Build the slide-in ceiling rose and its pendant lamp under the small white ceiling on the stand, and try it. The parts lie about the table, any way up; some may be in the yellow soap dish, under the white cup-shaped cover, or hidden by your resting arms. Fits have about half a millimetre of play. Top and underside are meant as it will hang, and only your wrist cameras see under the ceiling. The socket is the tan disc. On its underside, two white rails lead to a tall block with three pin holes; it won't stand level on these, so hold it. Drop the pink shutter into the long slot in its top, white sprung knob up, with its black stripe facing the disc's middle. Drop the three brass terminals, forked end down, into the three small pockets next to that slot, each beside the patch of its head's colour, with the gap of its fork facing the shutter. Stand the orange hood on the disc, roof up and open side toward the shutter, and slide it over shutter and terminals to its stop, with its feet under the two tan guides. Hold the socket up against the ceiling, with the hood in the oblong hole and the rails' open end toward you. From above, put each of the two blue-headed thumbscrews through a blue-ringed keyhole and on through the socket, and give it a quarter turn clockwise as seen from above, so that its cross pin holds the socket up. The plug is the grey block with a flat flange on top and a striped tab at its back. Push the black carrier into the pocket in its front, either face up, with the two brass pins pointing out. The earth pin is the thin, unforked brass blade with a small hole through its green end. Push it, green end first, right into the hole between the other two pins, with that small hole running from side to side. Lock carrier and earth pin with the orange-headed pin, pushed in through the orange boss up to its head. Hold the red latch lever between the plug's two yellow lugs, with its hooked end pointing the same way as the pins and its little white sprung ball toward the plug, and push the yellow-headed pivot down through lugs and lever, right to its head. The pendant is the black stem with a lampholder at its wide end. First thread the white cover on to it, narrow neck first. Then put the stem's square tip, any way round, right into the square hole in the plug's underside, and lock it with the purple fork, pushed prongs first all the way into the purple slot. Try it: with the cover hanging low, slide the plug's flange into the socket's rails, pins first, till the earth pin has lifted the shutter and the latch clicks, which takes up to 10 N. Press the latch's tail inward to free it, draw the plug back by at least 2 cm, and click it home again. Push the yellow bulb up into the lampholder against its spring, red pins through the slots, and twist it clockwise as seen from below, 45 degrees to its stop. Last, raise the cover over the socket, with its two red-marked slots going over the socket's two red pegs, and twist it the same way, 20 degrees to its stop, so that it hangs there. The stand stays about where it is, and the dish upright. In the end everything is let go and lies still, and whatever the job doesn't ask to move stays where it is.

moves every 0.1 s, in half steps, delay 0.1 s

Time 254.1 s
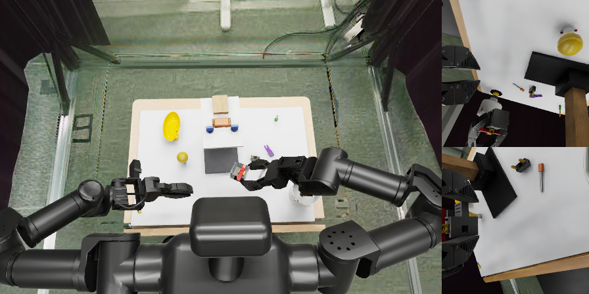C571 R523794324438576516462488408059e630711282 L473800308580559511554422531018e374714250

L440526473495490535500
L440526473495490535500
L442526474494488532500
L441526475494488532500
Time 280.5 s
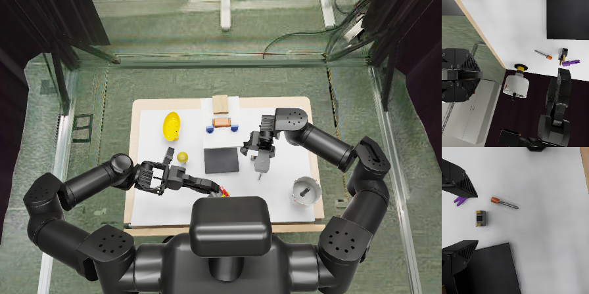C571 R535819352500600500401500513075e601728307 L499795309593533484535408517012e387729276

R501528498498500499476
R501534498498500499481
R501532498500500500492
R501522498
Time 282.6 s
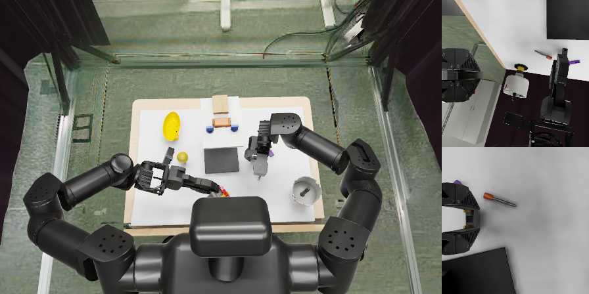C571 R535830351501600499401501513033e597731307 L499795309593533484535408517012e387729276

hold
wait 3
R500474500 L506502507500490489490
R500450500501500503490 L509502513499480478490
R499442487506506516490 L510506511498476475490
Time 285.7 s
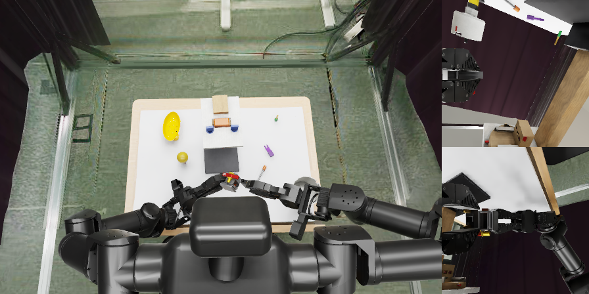C571 R525785312417547529457412519033e638701262 L507796322584471546459411518012e402755261

R484502493
R486502492500500504490
R494500495
hold
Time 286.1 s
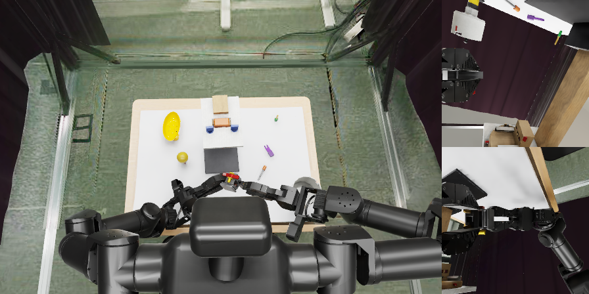C571 R522785311415545529459411518033e638703263 L508796322584471546459411518012e402755261

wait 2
R497502501
R494506504499500497490
R491506505
R491504505498502499490
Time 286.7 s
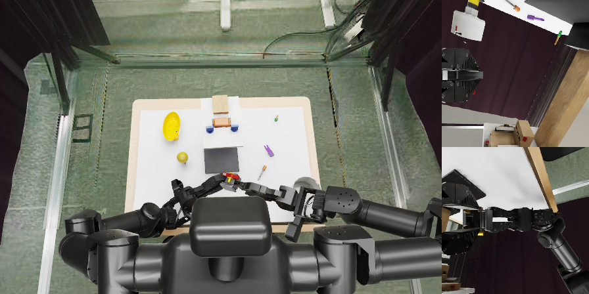C571 R521786310416546528458411519033e638704263 L508796322584471546459411518012e402755261

R490502507
R489502504
R489502504
R491504505
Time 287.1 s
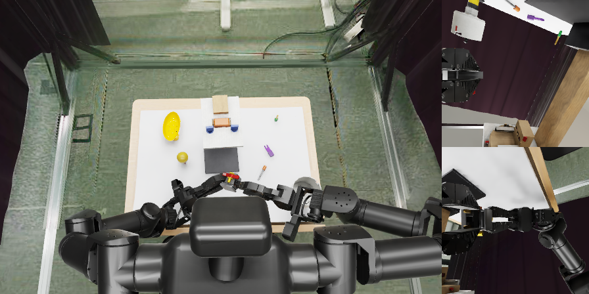C571 R520787311416546529458411520033e637706264 L508796322584471546459411518012e402755261

R491506505
R491504505
R489506504
R489506506
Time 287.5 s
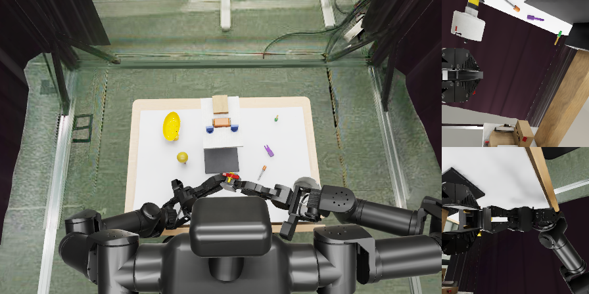C571 R518788312416546529458411520033e637708265 L507796322584471546459411519012e402755261

R491504505
R492504503
R489506504
R489504504
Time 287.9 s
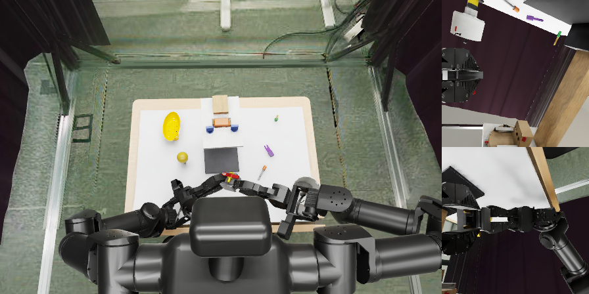C571 R516789313416546529458411520033e636710266 L507796322584471547459411519012e402755261

R489504504499498502490
R488504503
R490504502
R500500500
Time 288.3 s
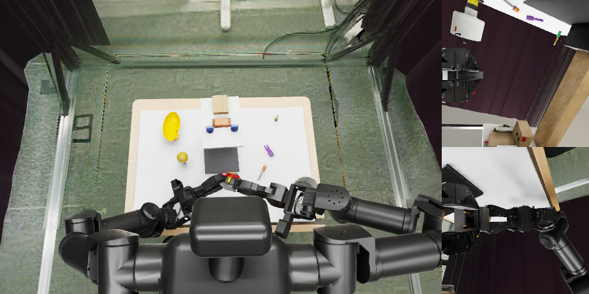C571 R515790313416545529459411520033e635712267 L507796322584472547459411519012e402755261

R500500500
hold
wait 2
R503498499500500500514
R505494498500500500510
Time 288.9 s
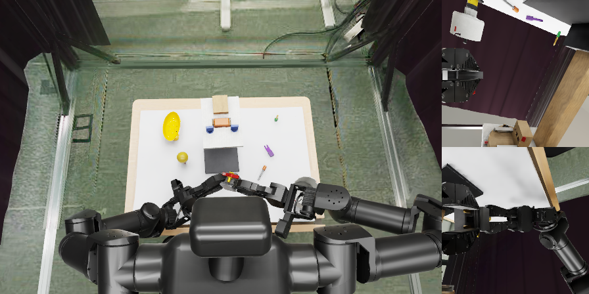C571 R515790313415545528459411520034e635712267 L507796322584471547459411519012e402755261

R528484497501500498507
R546476495502498496500 L497504503
R551490523508494488500 L497504503
R544504553512492479500 L497504503
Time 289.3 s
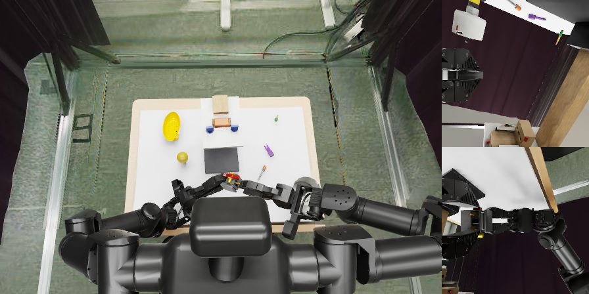C571 R520788312416547527457412519041e637707265 L508795321584471546459411519012e402755261

R536506565514492480500 L497504503
R531506567515492481500 L497504503
R529512571514490478500 L497504503
R525508566514492480500 L497504503
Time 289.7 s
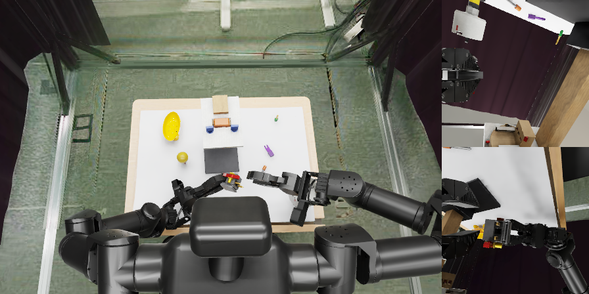C571 R528791323422557526443418509041e637706267 L508795322584471546459411519012e402755261

R526508569515492481500
R528512568514490478500
R527508567514490480500
R524506568514490480500
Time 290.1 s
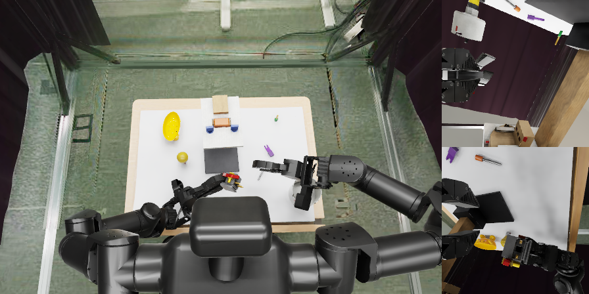C571 R534794335430566526431427498041e635709272 L508796322584471546459411519012e402755261

R527510571514490478500
R524508568513492482500
R524508568513492482500
R528510570514490478500
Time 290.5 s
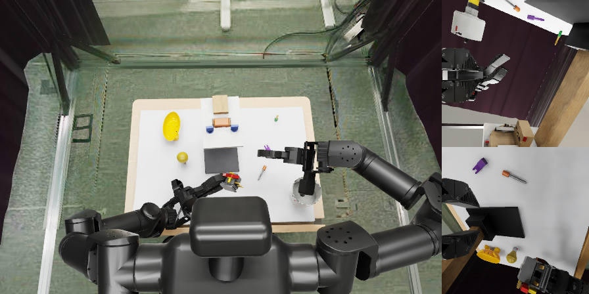C571 R539797347438574527422439487041e632712278 L508796322584471546459411519012e402755261

R525506566514492480500
R524506568513492482500
R526510569514490480500
R523508565514492480500
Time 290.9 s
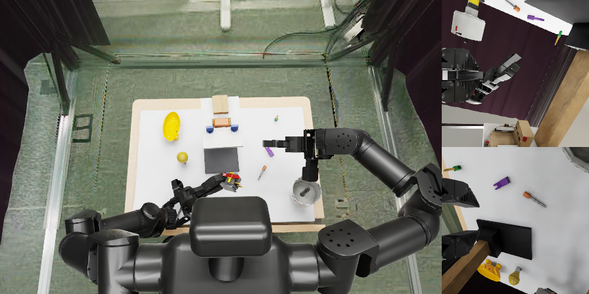C571 R545800359447580530415453476041e627715285 L508796322584471546459411519012e402755261

R523508565514492480500e472518533
R527510567512490479500e468516536
R524508564511492481500
R522508563513490482500
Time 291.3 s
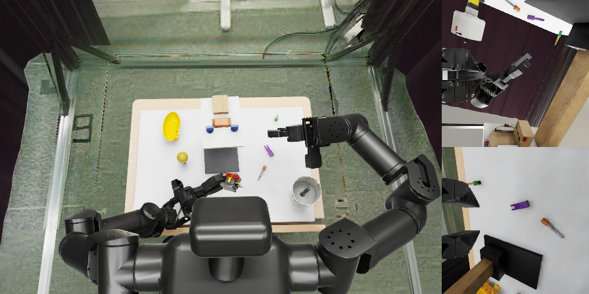C571 R551803372458584534411469467041e622717292 L508796322584471546459411519012e402755261

R525512566514490480500
R523512561511492481500
R520510557511492481500
R521512556511492481500
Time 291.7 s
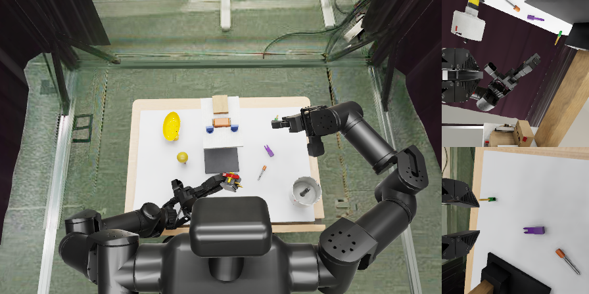C571 R556806384468587538410485459041e616718299 L508796322584471546459411519012e402755261

R518510548509492484500
R513508539508494488500
R507502523503496493500
R501508513
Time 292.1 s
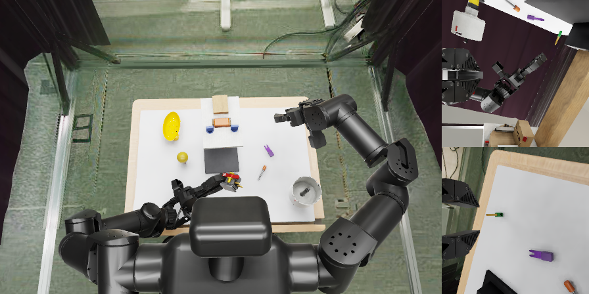C571 R560809393475587542411496454041e611718304 L508796322584471546459411519012e402755261

R501514513502500496500
R501518512
R498514510503498499500
R501514507
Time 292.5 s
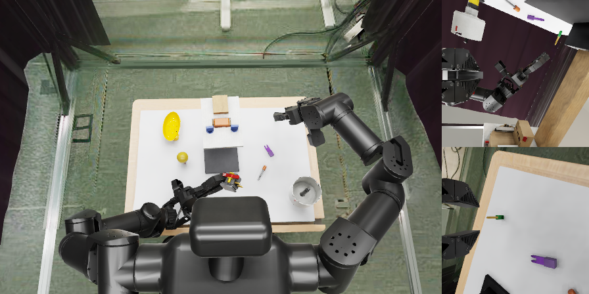C571 R560811395476587543411498454041e609719305 L508796322584471546459411519012e402755261

R499514506
R499514506501500498500
R499514506
R498508504
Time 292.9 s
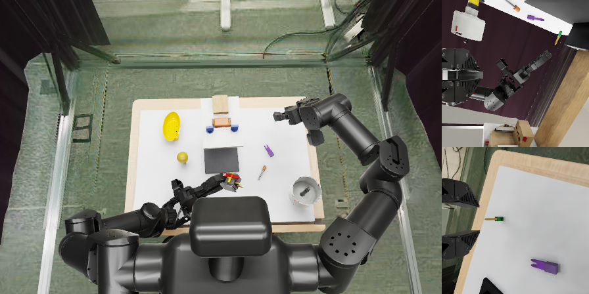C571 R560814397476587543412499453041e607720306 L508796322584471546459411519012e402755261

R499504502
hold
hold
hold
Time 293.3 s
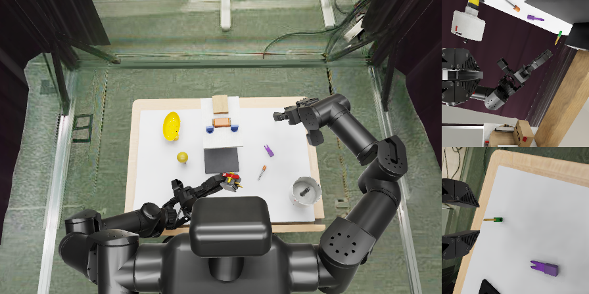C571 R560814397476587543412499453041e607720306 L508796322584471546459411519012e402755261

hold
R497512503501500498480
R493524506501498498480
R491532505498498499485
R495530506498500499494
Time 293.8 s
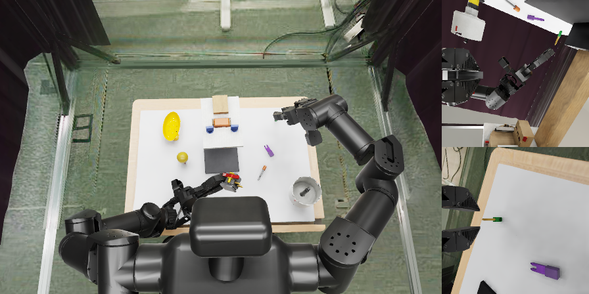C571 R559817398477587543412500452026e605721307 L508796322584471546459411519012e402755261

R498522505
R497518503
R498516504
R497514503
